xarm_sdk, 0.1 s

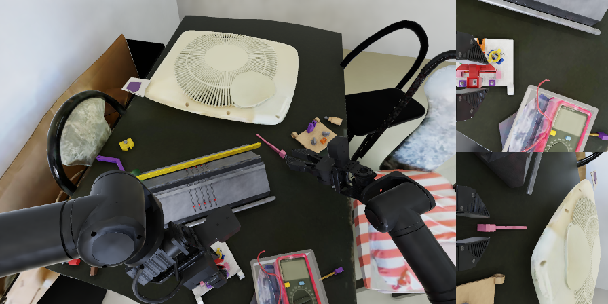R 594 -198 38, 72 48 -50, 56 -83 2, 29. L 272 89 110, 8 -26 -96, -93 -38 2, 33. Camera 142 78 750, 57 -8 -82, -13 -99 0
right.set_servo_cartesian([594.5, -198.1, 38.2, 178.2, -59.9, 35.6])
right.set_gripper_position(230)
left.set_servo_cartesian([272.1, 88.7, 109.7, 178.9, -15.6, -67.6])
left.set_gripper_position(258)

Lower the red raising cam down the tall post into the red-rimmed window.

right.set_servo_cartesian([594.5, -198.0, 38.4, 178.0, -59.9, 35.7])
right.set_gripper_position(233)
left.set_servo_cartesian([269.8, 90.7, 107.5, 179.0, -15.2, -67.9])
left.set_gripper_position(0)
